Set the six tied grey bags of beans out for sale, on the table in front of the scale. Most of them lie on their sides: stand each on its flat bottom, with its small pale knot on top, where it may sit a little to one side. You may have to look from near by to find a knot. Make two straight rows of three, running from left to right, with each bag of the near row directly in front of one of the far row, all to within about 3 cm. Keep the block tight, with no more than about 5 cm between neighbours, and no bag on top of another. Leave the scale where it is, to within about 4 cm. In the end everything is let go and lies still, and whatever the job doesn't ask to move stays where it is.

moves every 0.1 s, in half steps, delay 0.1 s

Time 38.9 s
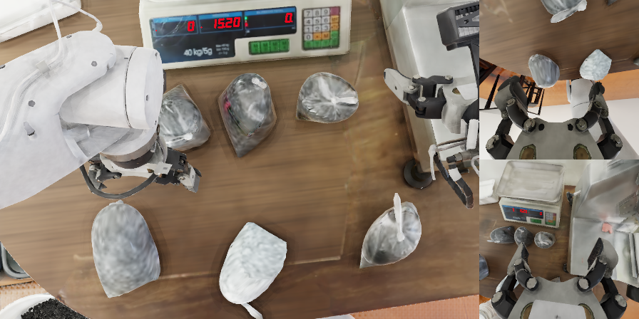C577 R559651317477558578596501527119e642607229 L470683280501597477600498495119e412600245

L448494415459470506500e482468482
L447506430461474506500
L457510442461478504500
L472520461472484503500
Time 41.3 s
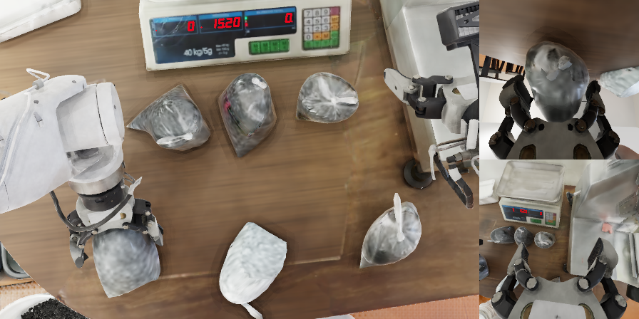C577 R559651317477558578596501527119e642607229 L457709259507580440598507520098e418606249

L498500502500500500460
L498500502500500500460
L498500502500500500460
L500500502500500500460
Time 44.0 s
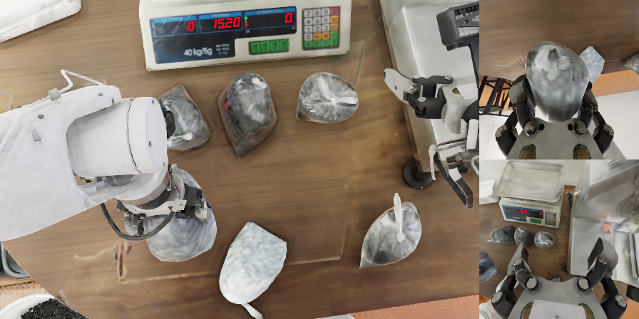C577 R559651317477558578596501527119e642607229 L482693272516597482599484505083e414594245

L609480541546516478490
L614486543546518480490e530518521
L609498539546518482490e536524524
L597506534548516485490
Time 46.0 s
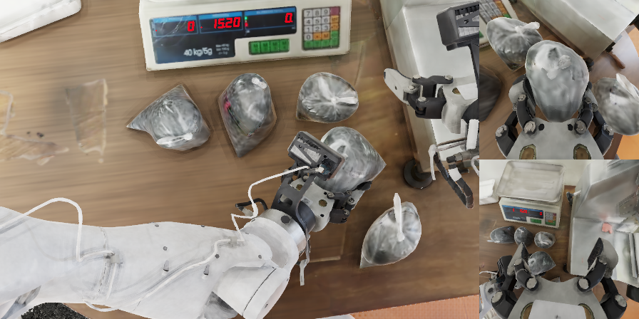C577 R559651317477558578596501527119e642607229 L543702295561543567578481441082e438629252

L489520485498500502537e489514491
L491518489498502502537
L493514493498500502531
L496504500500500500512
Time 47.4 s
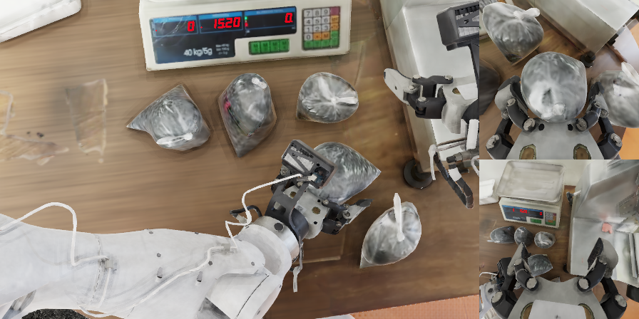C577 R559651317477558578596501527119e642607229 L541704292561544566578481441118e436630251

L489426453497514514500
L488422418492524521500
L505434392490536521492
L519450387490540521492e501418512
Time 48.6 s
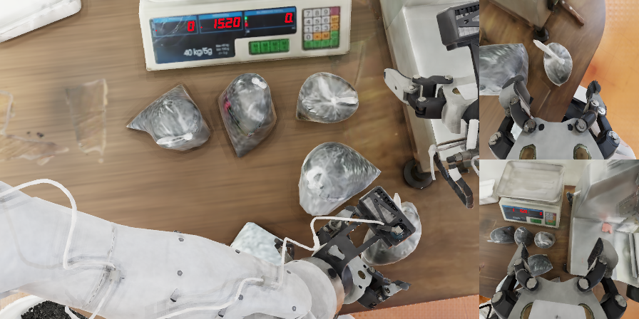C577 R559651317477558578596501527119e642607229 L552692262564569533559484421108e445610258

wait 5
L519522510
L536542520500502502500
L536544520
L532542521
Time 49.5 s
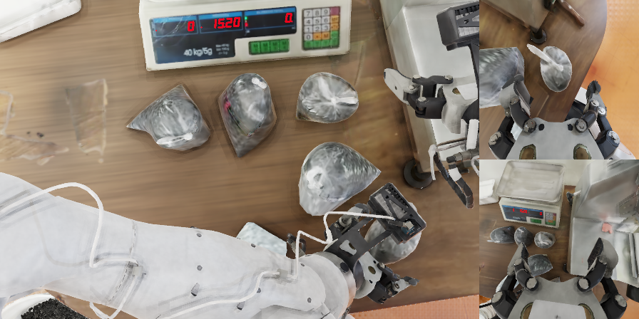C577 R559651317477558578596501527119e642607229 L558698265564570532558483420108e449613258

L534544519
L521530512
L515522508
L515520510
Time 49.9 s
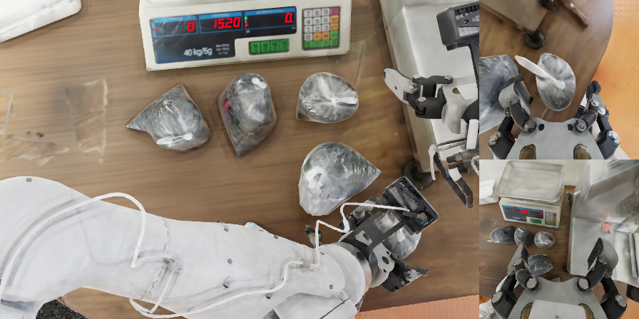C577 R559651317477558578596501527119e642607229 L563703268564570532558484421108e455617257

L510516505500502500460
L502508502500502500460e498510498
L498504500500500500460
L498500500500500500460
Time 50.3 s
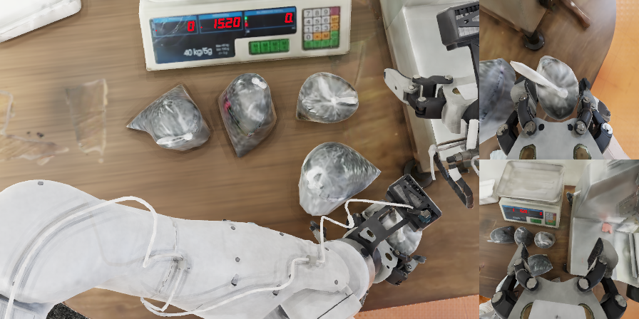C577 R559651317477558578596501527119e642607229 L564705268564570532558484420072e457619257

L500500498500500500460
L500500498500500500460
L500500500500500500460
L500500500500500500460
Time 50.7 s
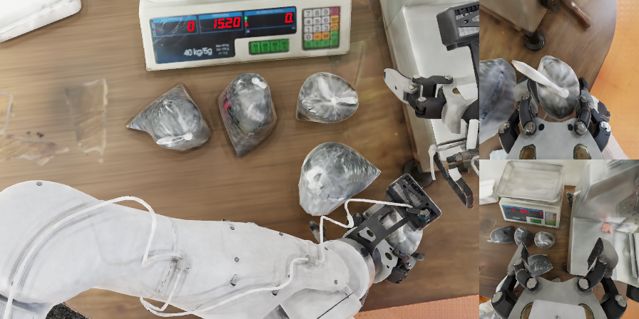C577 R559651317477558578596501527119e642607229 L564705268564570532558484420069e456619257

L500490500
L500480500
L502456500
L506436505
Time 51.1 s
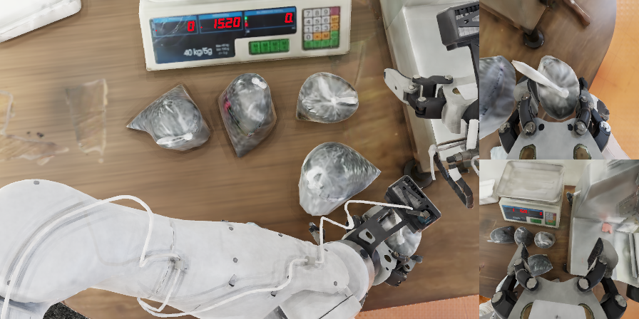C577 R559651317477558578596501527119e642607229 L564704267563571531558483420069e456618257

L507452507
L505476507
L502492504
L502492504
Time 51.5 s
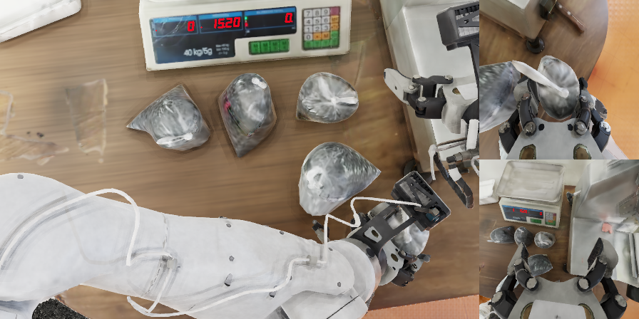C577 R559651317477558578596501527119e642607229 L564698267563571531558483420069e455614258

L503492506
L503492506
L504494504
L502498502
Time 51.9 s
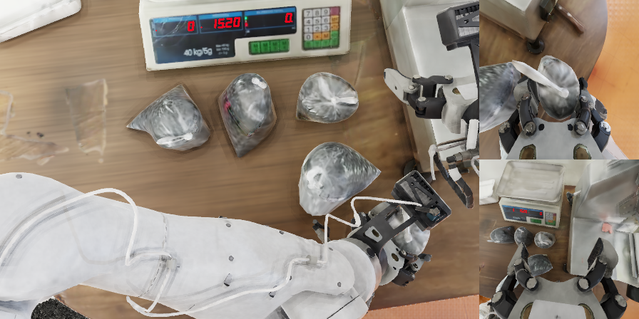C577 R559651317477558578596501527119e642607229 L564697268564570531558483420069e453613258

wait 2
L471482493496504504490
L441464484491508507490
L407458481489512511490
L390458477487514513490
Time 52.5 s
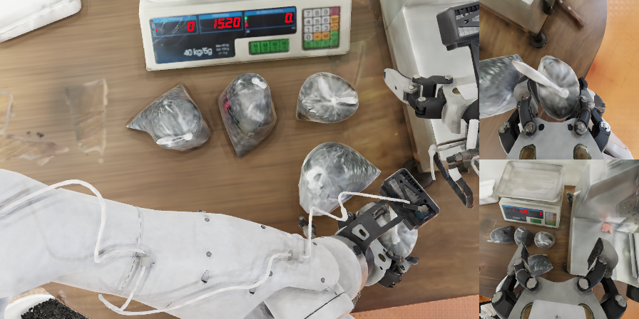C577 R559651317477558578596501527119e642607229 L556693266562574526556482419069e447608258

L375468484486510515490e390446473
L372474492487508513490e387458463
L378486514489504507490
L380498536493502505490
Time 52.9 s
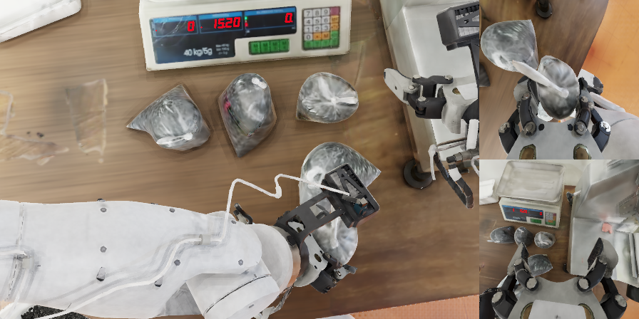C577 R559651317477558578596501527119e642607229 L533687263558581514551478417069e427598253

L399526568504496498490
L421546589513494491490e443536468
L449564589519496488490e466560483
L470574579521498486490
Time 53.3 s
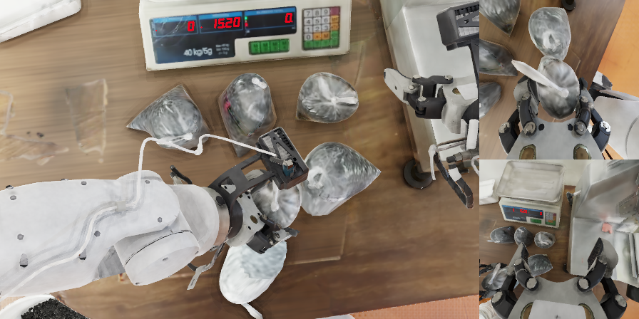C577 R559651317477558578596501527119e642607229 L516691278561577519550482415068e414598246

L489564549515500489490
L491558527509500495490
L499540508
L498532502
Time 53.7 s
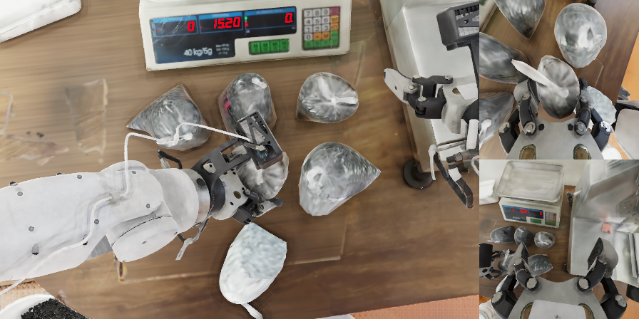C577 R559651317477558578596501527119e642607229 L513703289566570528549488414068e414608246

L500520498500502500490
L500516496
L501510494500500500536e496512496
L499506494500500500536e494510495
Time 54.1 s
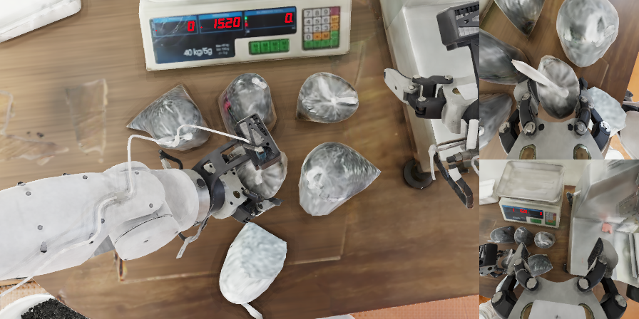C577 R559651317477558578596501527119e642607229 L514705289566570528549489413072e415610246

L498502496498500500531
L497508494498500502512
L497508494
L497508494
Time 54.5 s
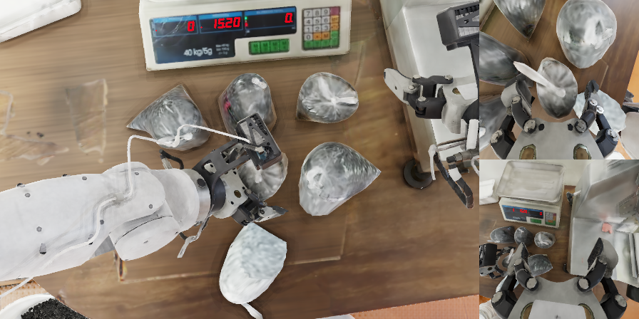C577 R559651317477558578596501527119e642607229 L514704289566569528549489413103e414610246

L497506494
L499506494
L498504496
hold
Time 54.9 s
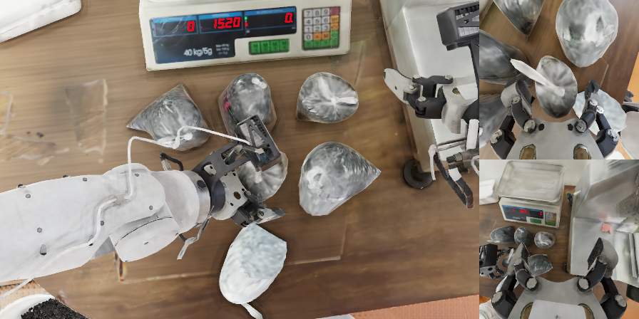C577 R559651317477558578596501527119e642607229 L514705288566570528549489413103e414612245

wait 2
Le485524486
Le474548473
Le471560465
Le476564461
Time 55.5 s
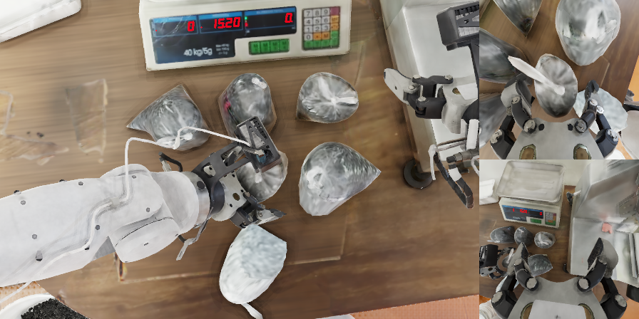C577 R559651317477558578596501527119e642607229 L514706288566570528549488413103e411617242

Le476570455
L493502505e479576450
L489502507e483578446
L487502507e488580443
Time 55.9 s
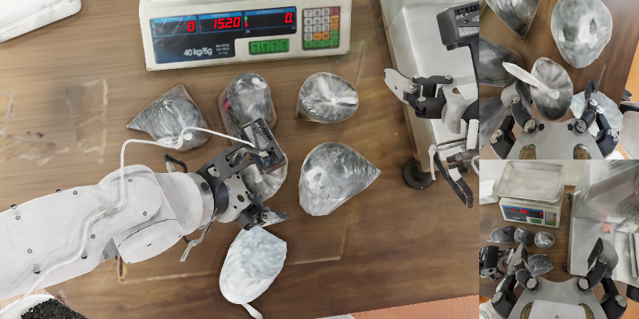C577 R559651317477558578596501527119e642607229 L516705287567569527547487413103e409628236

L483504508e494582439
L485504507e500582438
L483506508e506580438
L483506508e514580437
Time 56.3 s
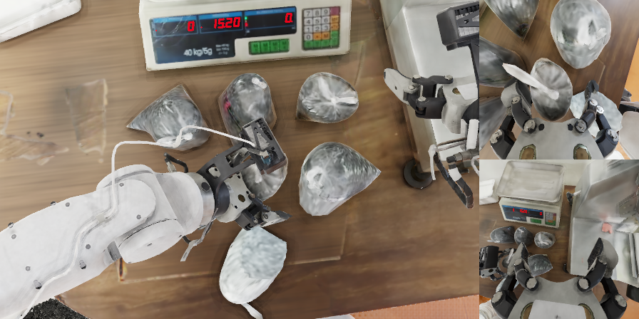C577 R559651317477558578596501527119e642607229 L516705287567569527547488413103e408639229

L483506506e520580436
L483506506e526578436
L483506506e523558450
L483506504
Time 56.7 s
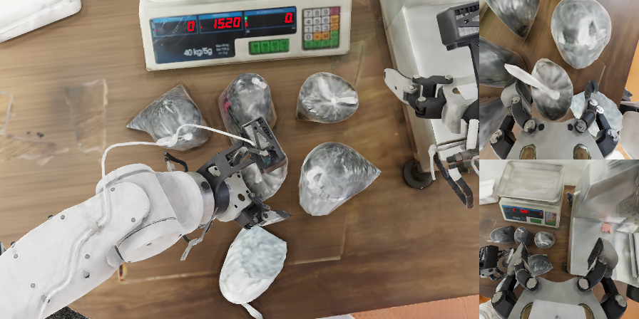C577 R559651317477558578596501527119e642607229 L516705288567569527548488413103e411649221

L482508504
L488506503
L494504501
hold
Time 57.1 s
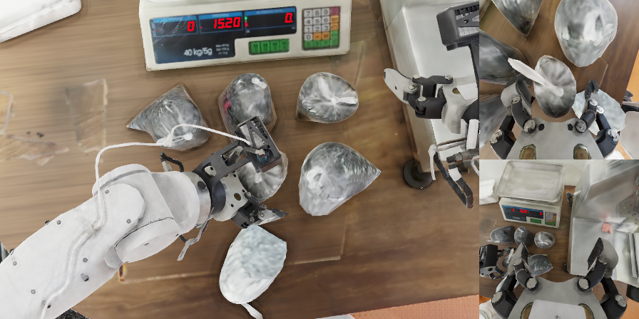C577 R559651317477558578596501527119e642607229 L514705288566570528549488413103e412652218

hold
hold
hold
hold
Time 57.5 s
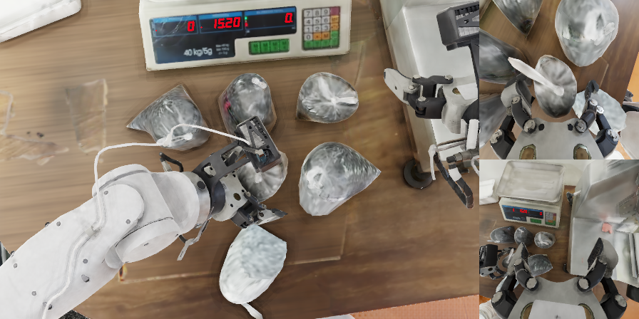C577 R559651317477558578596501527119e642607229 L514706288566570528549488414103e412653217

hold
L489476493502498498500
L479452484505494494500
L459444452511484491500
L442450420515476487500
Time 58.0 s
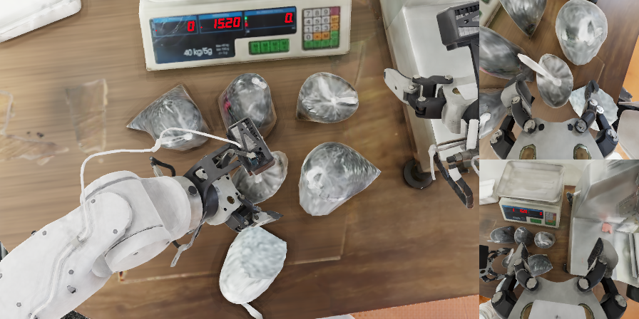C577 R559651317477558578596501527119e642607229 L510699286566567533552490415103e408651212

L436468393517472490513
L439476386519468492513
L450500377518470496511
L458526371516472500500
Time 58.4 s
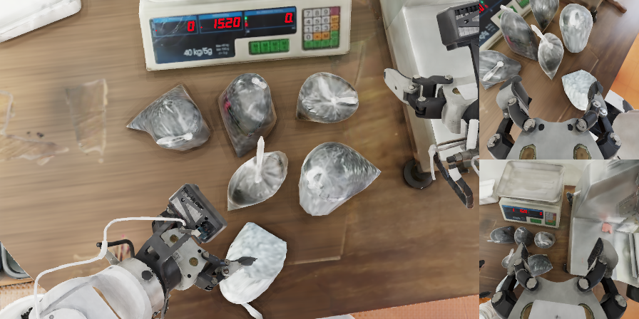C577 R559651317477558578596501527119e642607229 L497692269560556557569499428115e394642190

L474544377512476499500
L483552388510478499500
L495552423508484499500
L507550450504488500500
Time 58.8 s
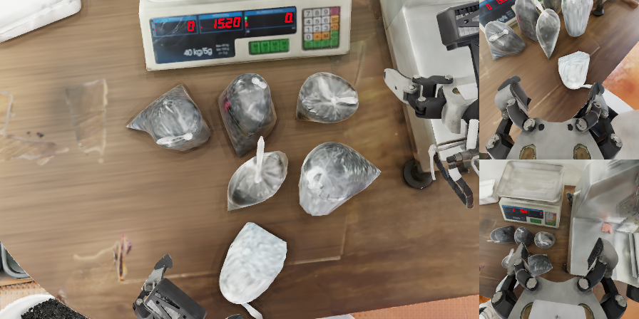C577 R559651317477558578596501527119e642607229 L491698249549547574581507442118e392637176

L506526480504494500500
L505512488
hold
hold
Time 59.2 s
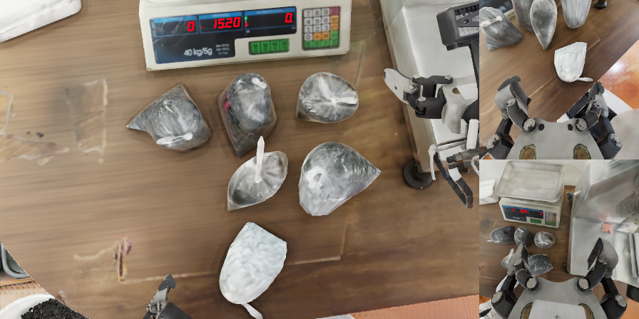C577 R559651317477558578596501527119e642607229 L492703245546546576583509445118e395642173

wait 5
L521514516
L541528532
L552532541
L550532543
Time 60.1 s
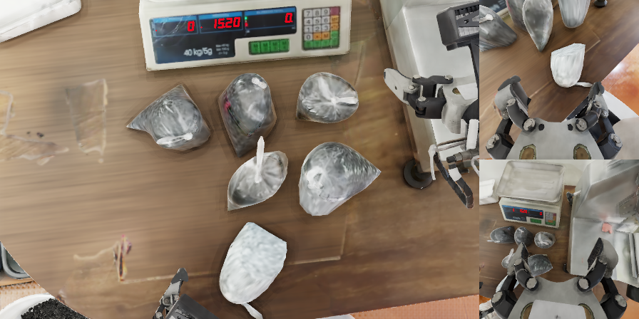C577 R559651317477558578596501527119e642607229 L497707249546546576583508445118e399647174

L548532543
L535524534
L528518525
L524518522
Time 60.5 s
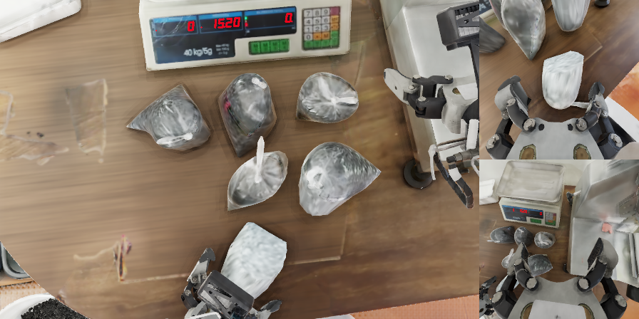C577 R559651317477558578596501527119e642607229 L506712256546545576583508445118e407657178

L515510515498500500460
L503504506498498500460
L498502502500498500460
L498500502500500500460
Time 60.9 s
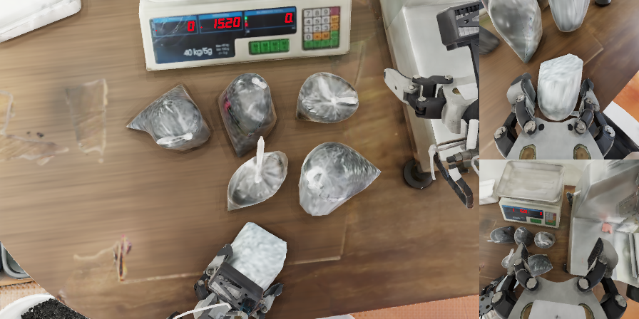C577 R559651317477558578596501527119e642607229 L509714258546546576583508445084e410659179

L498502502500500500460
L498502502500500500460
L498502502500500500460
L498490502
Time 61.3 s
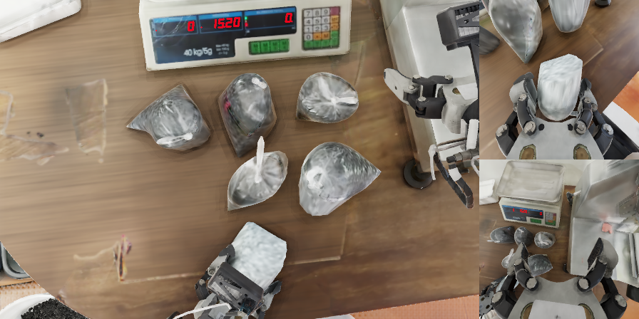C577 R559651317477558578596501527119e642607229 L509714258546545576583508445080e410659179

L498480500
L500456502
L504434504
L507446507
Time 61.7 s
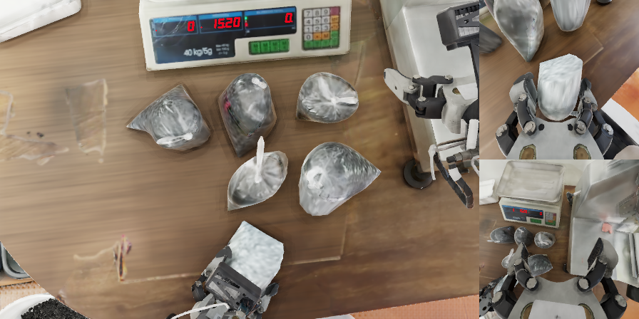C577 R559651317477558578596501527119e642607229 L507711257545548575583508445080e408658179

L506472505
L504490502
L504488502
L504488504
L504488504
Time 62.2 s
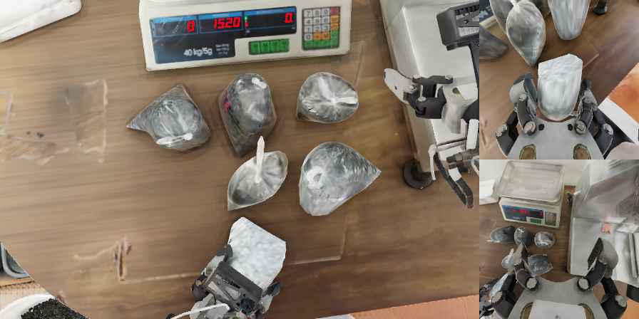C577 R559651317477558578596501527119e642607229 L508707257546547576583508445080e407657180

L504490504
L502492502
L502496502
hold
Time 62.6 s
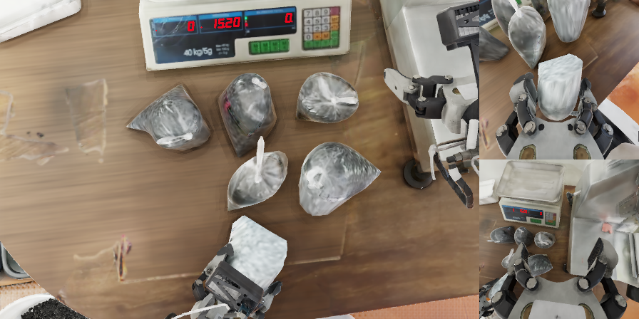C577 R559651317477558578596501527119e642607229 L508706258546546576583508445080e407657180

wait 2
L492486499495496487490
L484470500490494475490
L474466501487490465490
L470468503486488456490
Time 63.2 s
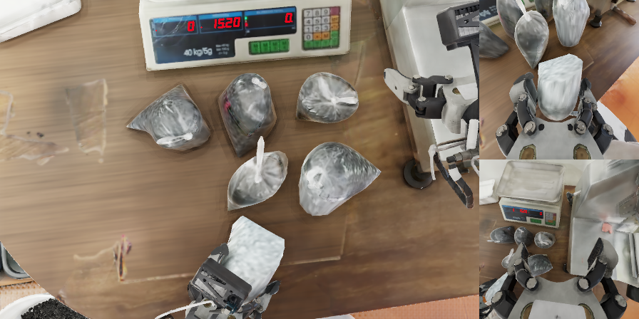C577 R559651317477558578596501527119e642607229 L507702258549543575585494447080e405655178

L468474501484486454490
L468476503482486456490
L470478503482486456490
L469478505484486454490
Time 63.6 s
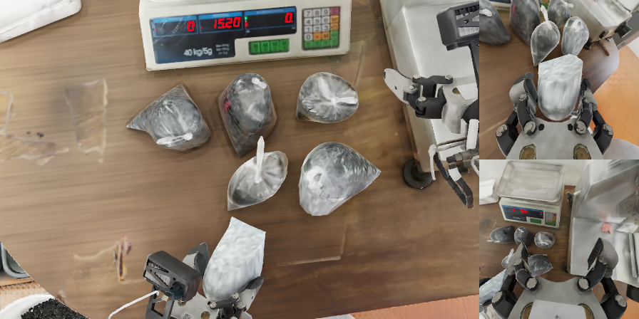C577 R559651317477558578596501527119e642607229 L500696258556534576581457460080e400648172

L471482505482484456490
L471488507480484458490
L475490510480482456490
L475490512482482458490
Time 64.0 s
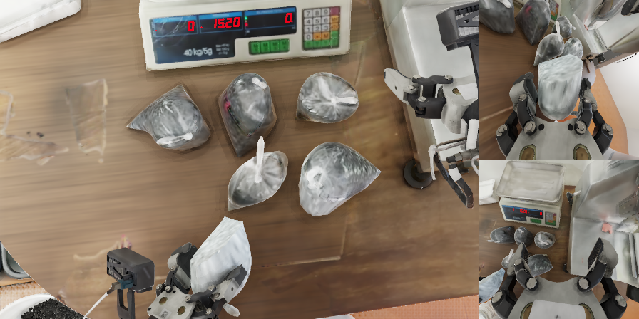C577 R559651317477558578596501527119e642607229 L496692260556526578568431474080e399645168

L477494512480480458490
L479494514478480458490
L481496514478478460490
L480494518480476460490
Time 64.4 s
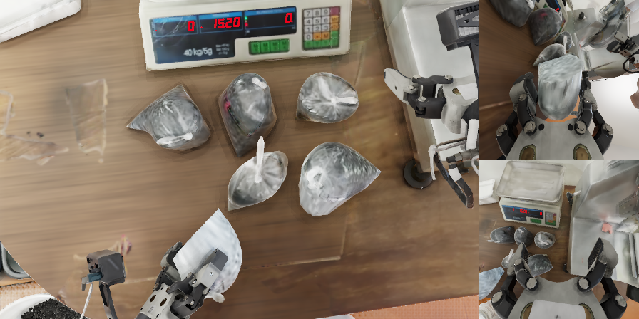C577 R559651317477558578596501527119e642607229 L491691263552522583546411495080e400645165

L484496519478476460490
L484500521476476461490
L486500523476474461490
L488496525478472462490
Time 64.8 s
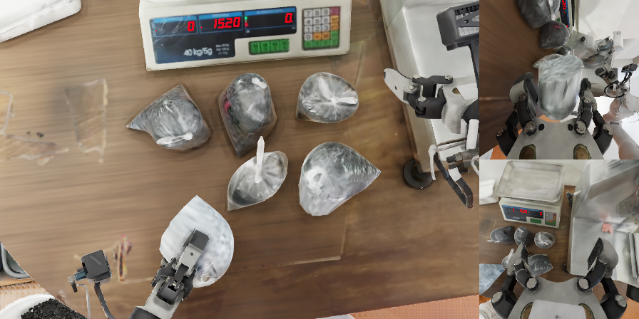C577 R559651317477558578596501527119e642607229 L488691266542524588519403517080e404648162

L490496525477472464490
L490498525475472465490
L491500527475470467490
L491500529475470467490
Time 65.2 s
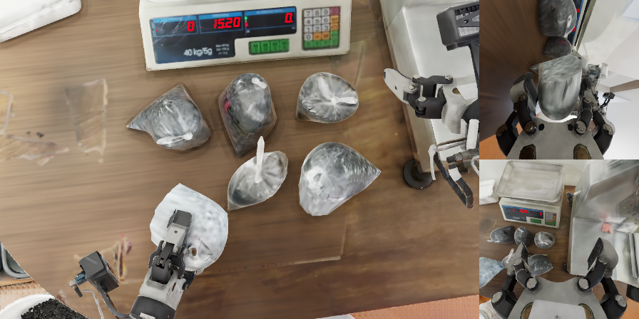C577 R559651317477558578596501527119e642607229 L484693272528533590486408538080e412654159

L493502529473470467490
L491502531473470469490
L493500533475470469490
L493500535475468469490
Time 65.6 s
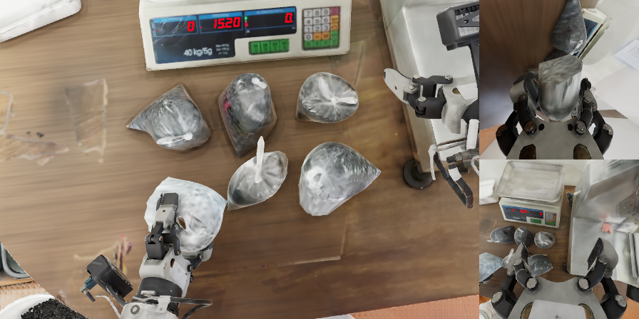C577 R559651317477558578596501527119e642607229 L482696277516547587458424550080e425662159

L495502536473468469490
L494502538473468471490
L492506537475468471490
L494510538475468469490
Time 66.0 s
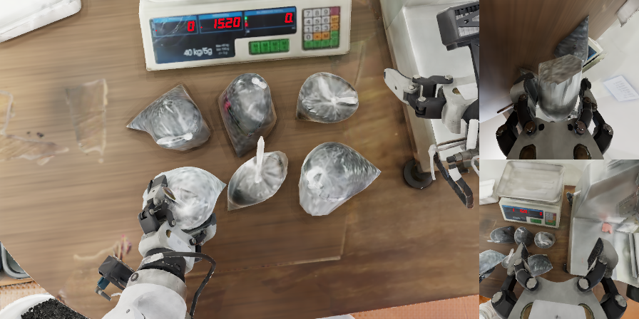C577 R559651317477558578596501527119e642607229 L481698282509561579436443551080e439669162

L495518536473468469490
L496522538473468471490
L497524530482476478490
L500524522491486485490
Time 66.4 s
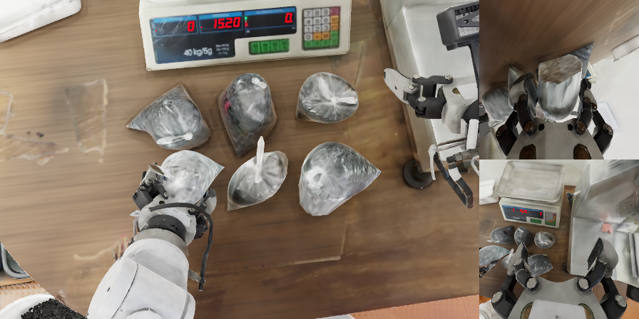C577 R559651317477558578596501527119e642607229 L480702289505575566415468542080e454673170

L496532496497494494490
L496532480
L495536467
L492546459
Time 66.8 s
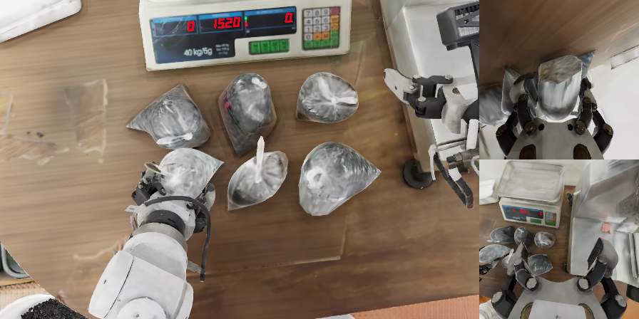C577 R559651317477558578596501527119e642607229 L479706288506574567413471539080e456673169

L494546461
L495538467
L500522484498500500536
L501512492498500500536
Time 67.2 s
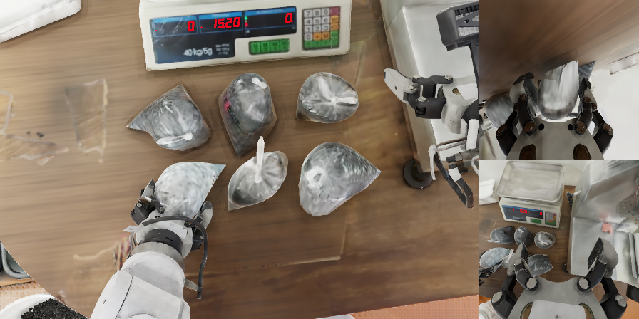C577 R559651317477558578596501527119e642607229 L478712282505575566413471540082e454671164

L502508496498500500531
L502506496498500498512
L502506498
L502506498
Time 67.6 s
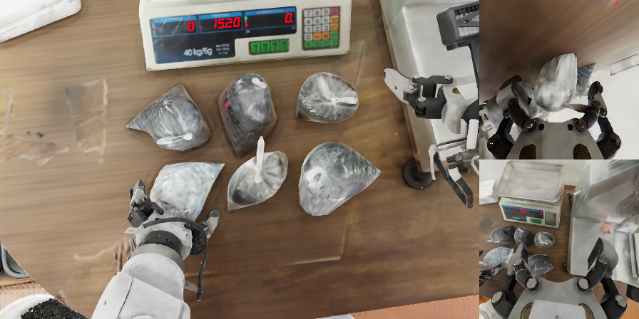C577 R559651317477558578596501527119e642607229 L477712282505575565413471540114e454671163

L502504498
hold
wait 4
L504474496500504500500
L509450493500506498500
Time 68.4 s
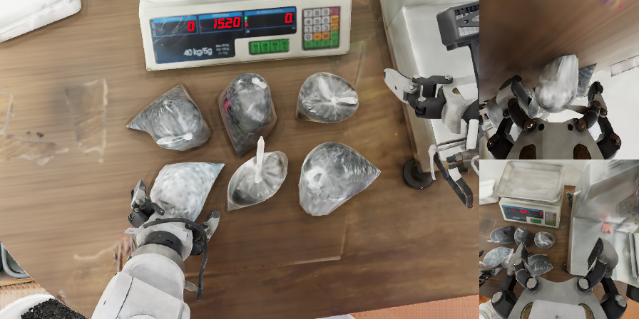C577 R559651317477558578596501527119e642607229 L478713281506576565413472541115e454671163

L501426494501518490500
L493420491500532484500
L468434501504534484500
L461452506506532484500
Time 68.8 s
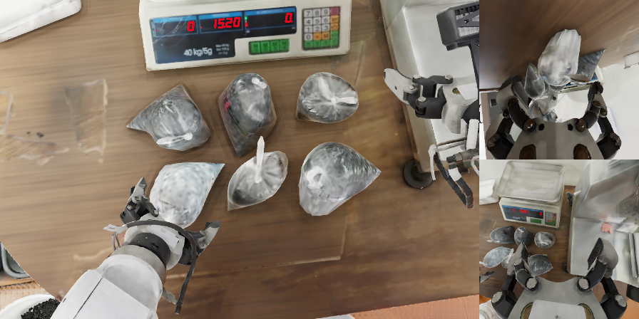C577 R559651317477558578596501527119e642607229 L479699279528574560421482559115e449671165

L459460510505522488506
L462458514507514493506
L495462510505488507500
L520468504502466518500e538506502
